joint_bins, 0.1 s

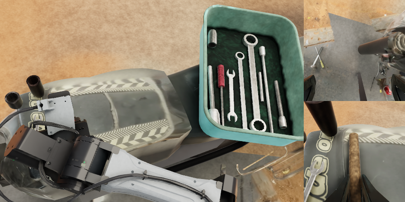R joints 59 113 116 -59 41 43, 340 45 136, 78 3 -62, 5 -100 1, 16. L joints 13 78 98 -83 5 13, 280 358 168, 46 1 -89, -1 -100 -2, 98. Camera 60 -7 752, 42 -24 -88, -26 -96 13

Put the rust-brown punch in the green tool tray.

128 133 144 116 128 128 0 128 128 128 128 128 128 255
